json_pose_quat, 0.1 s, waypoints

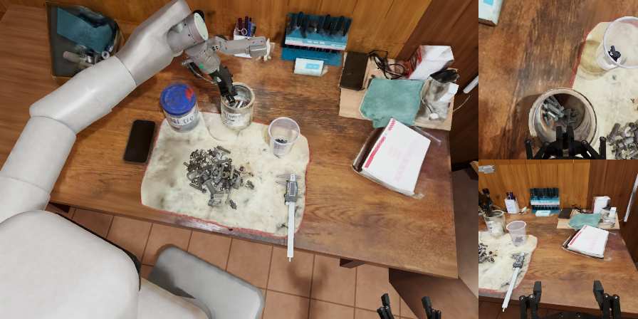R 252 -440 250, 90 35 -27, 36 -93 -2, 70. L 626 96 140, 20 -35 -92, -87 -50 0, 6. Camera 118 -151 949, 36 16 -92, 41 -91 0
{"right": {"position": [0.252, -0.440, 0.250], "rotation": [0.117, -0.784, -0.139, -0.593], "gripper": 0.070}, "left": {"position": [0.626, 0.096, 0.140], "rotation": [0.105, 0.847, -0.490, 0.178], "gripper": 0.006}}

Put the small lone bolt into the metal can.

{"left": {"position": [0.628, 0.092, 0.131], "rotation": [0.105, 0.843, -0.496, 0.179], "gripper": 0.002}}
